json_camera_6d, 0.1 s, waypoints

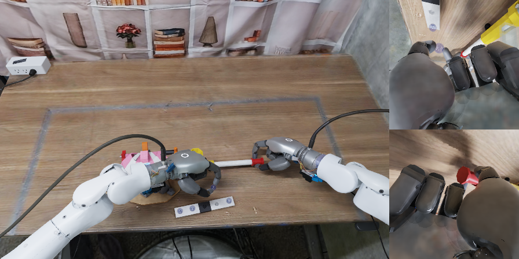R 201 106 958, -51 54 67, 8 80 -59, 17, tips -45 -150 231, -44 -176 231, -14 -138 140, 5 -143 133, 21 -150 124. L 54 168 846, 45 68 57, 43 -73 53, 14, tips -62 156 218, -62 179 218, -32 150 130, -10 154 129, 2 168 110. Camera 875, 0 -57 -82
{"right": {"position": [0.201, 0.106, 0.958], "rotation": [0.858, 0.244, 0.451, 0.083, 0.802, -0.591], "gripper": 0.017, "thumb": [-0.045, -0.150, 0.231], "index": [-0.044, -0.176, 0.231], "middle": [-0.014, -0.138, 0.140], "ring": [0.005, -0.143, 0.133], "little": [0.021, -0.150, 0.124]}, "left": {"position": [0.054, 0.168, 0.846], "rotation": [-0.781, -0.004, 0.624, 0.429, -0.731, 0.531], "gripper": 0.014, "thumb": [-0.062, 0.156, 0.218], "index": [-0.062, 0.179, 0.218], "middle": [-0.032, 0.150, 0.130], "ring": [-0.010, 0.154, 0.129], "little": [0.002, 0.168, 0.110]}}

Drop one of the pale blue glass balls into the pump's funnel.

{"right": {"position": [0.202, 0.106, 0.959], "rotation": [0.859, 0.241, 0.453, 0.091, 0.797, -0.597], "gripper": 0.000, "thumb": [-0.045, -0.150, 0.231], "index": [-0.044, -0.176, 0.231], "middle": [-0.014, -0.138, 0.140], "ring": [0.005, -0.143, 0.133], "little": [0.021, -0.150, 0.124]}, "left": {"position": [0.035, 0.110, 0.836], "rotation": [-0.786, -0.015, 0.618, 0.420, -0.747, 0.515], "gripper": 0.006, "thumb": [-0.062, 0.155, 0.218], "index": [-0.062, 0.179, 0.218], "middle": [-0.032, 0.150, 0.130], "ring": [-0.010, 0.154, 0.129], "little": [0.002, 0.168, 0.110]}}
